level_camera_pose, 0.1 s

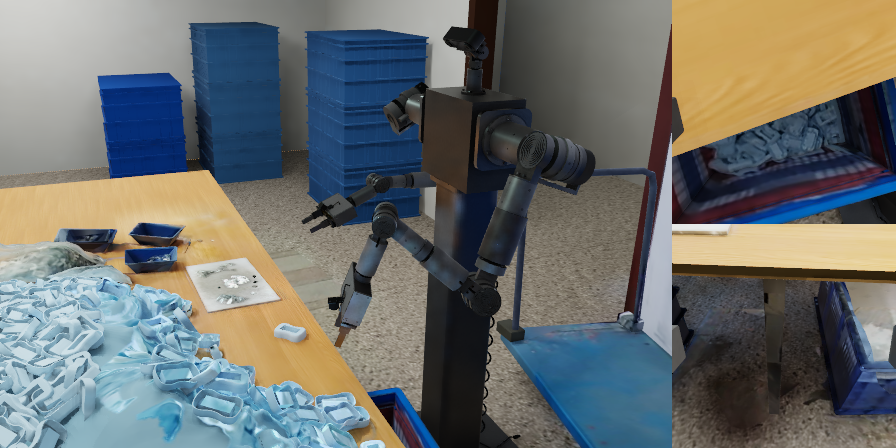R -93 806 2197, -86 40 -32, -36 -4 93, 80. L 7 803 1434, -34 94 6, -1 -6 100, 80. Camera 867, 0 34 94, 100 0 0
R477702799414540468464496593080 L502701608466594506499494600080

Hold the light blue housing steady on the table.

R477702799414540468464497593080 L491699617451587511514496599080
